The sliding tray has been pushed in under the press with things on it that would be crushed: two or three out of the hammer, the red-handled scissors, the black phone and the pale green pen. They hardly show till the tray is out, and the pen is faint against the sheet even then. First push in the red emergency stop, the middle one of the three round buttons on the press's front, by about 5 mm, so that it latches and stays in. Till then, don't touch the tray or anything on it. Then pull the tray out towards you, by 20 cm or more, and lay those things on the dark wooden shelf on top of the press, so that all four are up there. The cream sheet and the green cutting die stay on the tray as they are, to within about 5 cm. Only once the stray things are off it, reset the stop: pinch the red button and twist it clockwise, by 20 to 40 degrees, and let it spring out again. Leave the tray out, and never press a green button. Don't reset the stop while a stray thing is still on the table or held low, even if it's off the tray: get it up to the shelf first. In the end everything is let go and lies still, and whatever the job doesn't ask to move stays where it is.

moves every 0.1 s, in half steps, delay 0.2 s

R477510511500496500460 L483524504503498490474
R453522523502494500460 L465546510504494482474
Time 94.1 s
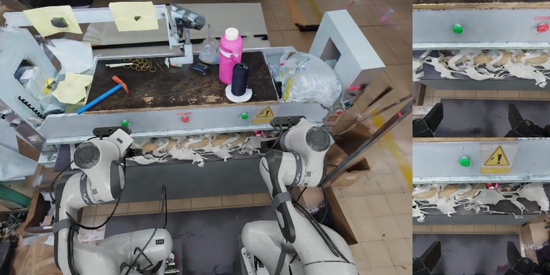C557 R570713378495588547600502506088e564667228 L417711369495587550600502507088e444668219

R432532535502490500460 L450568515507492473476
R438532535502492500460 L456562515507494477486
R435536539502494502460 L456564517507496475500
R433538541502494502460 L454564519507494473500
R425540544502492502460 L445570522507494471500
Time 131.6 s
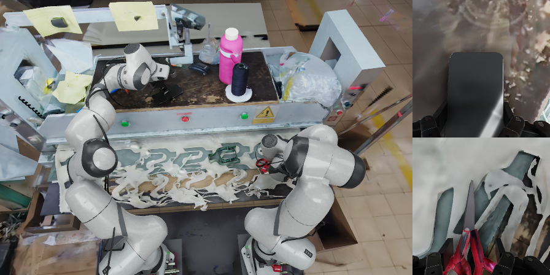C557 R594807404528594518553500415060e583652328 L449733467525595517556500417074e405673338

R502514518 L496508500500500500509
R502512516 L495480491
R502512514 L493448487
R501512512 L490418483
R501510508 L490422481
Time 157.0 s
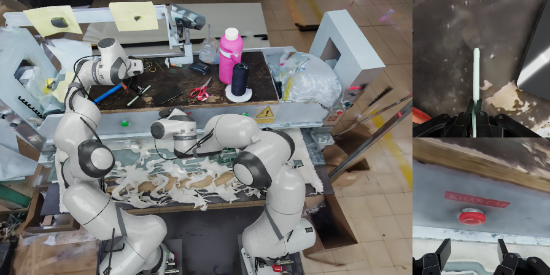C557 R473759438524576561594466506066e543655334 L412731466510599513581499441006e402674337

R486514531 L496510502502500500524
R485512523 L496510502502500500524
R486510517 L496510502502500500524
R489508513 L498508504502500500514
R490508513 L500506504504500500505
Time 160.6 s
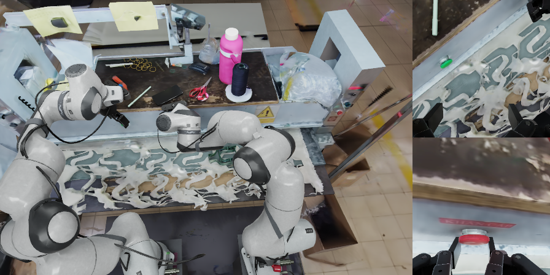C557 R471760445515579560597477506040e544657337 L400716410506599514583502444089e396650281

R495498489496500540490 L471482471501508492500
R495498489496500540490 L476484477501508494500
R495498491496500540490 L480484482501506494500
R495498493496500540490 L480484484500506496500
R497498494496502536490 L478484483500506496500
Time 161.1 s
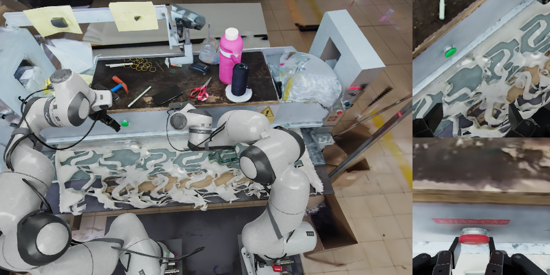C557 R470760444497581559600499507040e549655336 L393716405508599515582502443089e392653275

R497498494496502532490 L474484481498508496500
R499498494498502522490 L474484481498508496500
R498498496498502516490 L472482483500506496500
R498498496499502510490 L472480485500506496500
R500498496499502508490 L470480485500506496500
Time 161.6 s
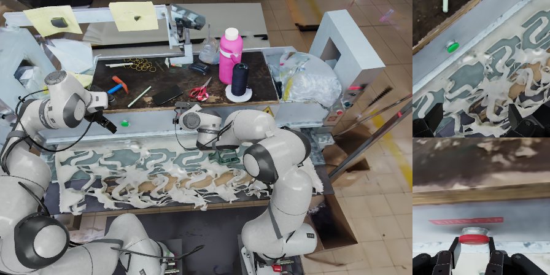C557 R470760444483580558599515507040e552655336 L389716403508599514582502443089e392653273

R500498496499502508522 L477480487501506494500
R500498496499502508522 L485480490501506494500
R500498496499502506522 L491482493498506496500
R502500496500502504515 L492482495498506496500
R506504497500502500505 L492482495498506496500
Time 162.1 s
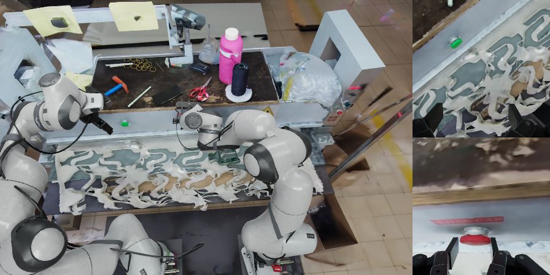C557 R469760444481579558598518508051e553655336 L386715402508599515582502443089e391654272

R506504497 L492482497498506496500
R504502498 L494482499500506496500
L500488502
L502494502
L504500502
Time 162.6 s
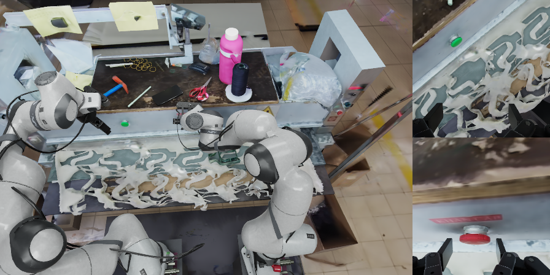C557 R469760443480579558598519507062e553654336 L385714401509599514581501442089e390654272

L502504502
hold
R503492472
R504484444
R507474420
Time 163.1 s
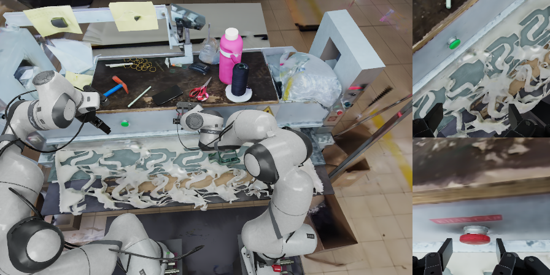C557 R469760443480579558598519507062e553654334 L385713401511598514580500441089e389656272

R510452415500502500526
R511434419500502502526
R514426429500502502525
R516440449502500500514
R514444465502498498505
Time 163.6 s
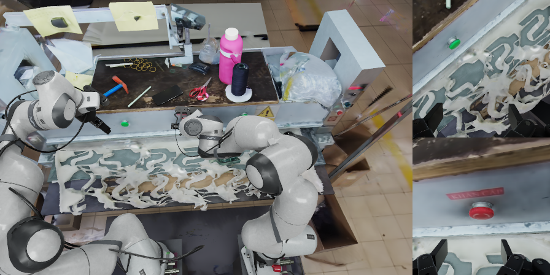C557 R469754431480580557598520506079e552648325 L385713401511598514580500441089e389656272

R511450477
R504452484
R501456490
R499462492
R499466494
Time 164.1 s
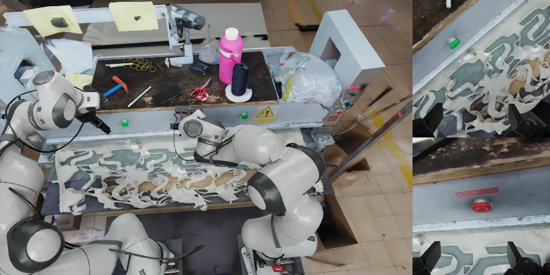C557 R471745425482579558598519505088e551643311 L385713401511598514580500441089e389656272

R496470496
R496472498
R494472497
R494472499
R494478499
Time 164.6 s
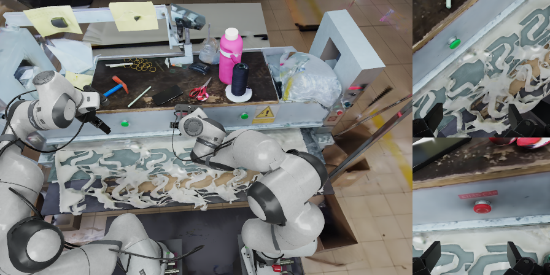C557 R472740423482579558598519505088e550642305 L385713401511598514580500441089e389656272

R492482501
R492488501
R490490503
R490492503
R490490503
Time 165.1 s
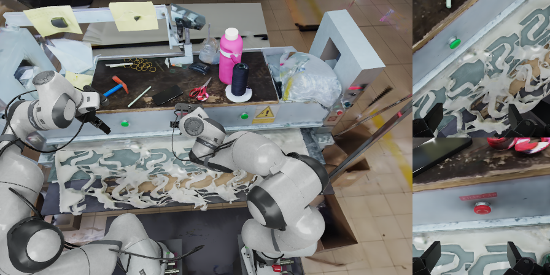C557 R472738423482579558598519505088e550641303 L385713401511598514581500441089e389656272

R490490503
R490492503
R492494503
R492496503
R494496503
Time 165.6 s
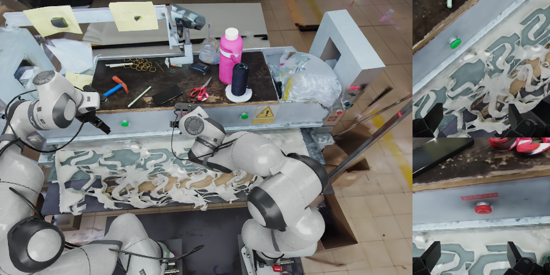C557 R472738423481579558598519506088e550641303 L385713401510598514581500441089e389655272

R494498503
R496500504
hold
hold
R500504502
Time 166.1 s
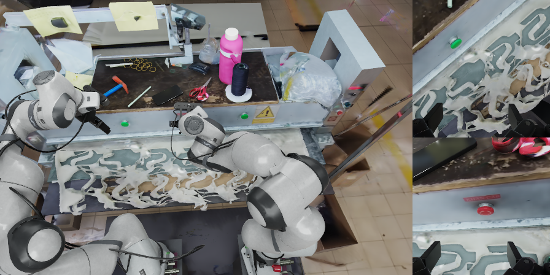C557 R471737423481579558598519507088e550641303 L385713401510598514581500441089e389655272

R500504502
R500504502
hold
hold
hold
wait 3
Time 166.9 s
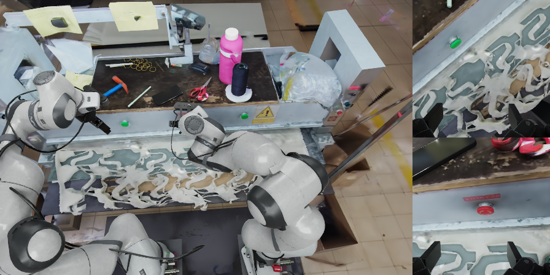C557 R471737423480579558598519507088e550641303 L385713401510598514581500441089e389655272

hold
hold
hold
hold
hold
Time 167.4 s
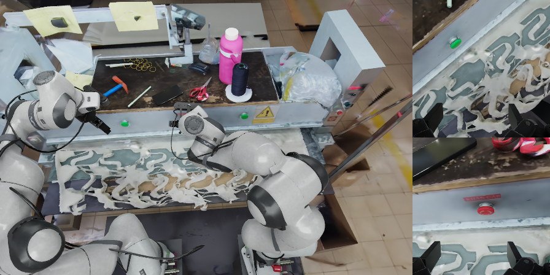C557 R471737423480579558598519507088e550641303 L385713401510598514581500441089e389655272

hold
hold
hold
hold
hold
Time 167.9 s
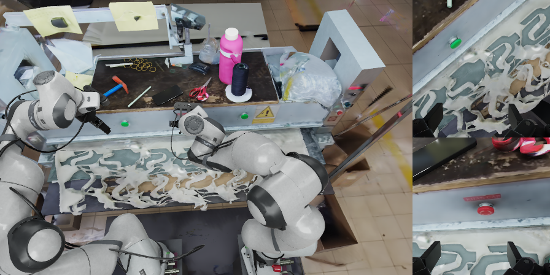C557 R471737423480579558598519507088e550641303 L385713401510598514581500441089e389655272

hold
hold
hold
hold
hold
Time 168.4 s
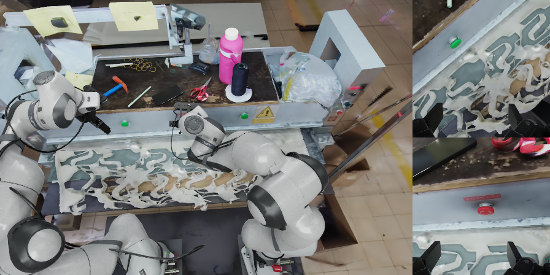C557 R471737423480579558598519507088e550641303 L385713401510598514581500441089e389655272

done
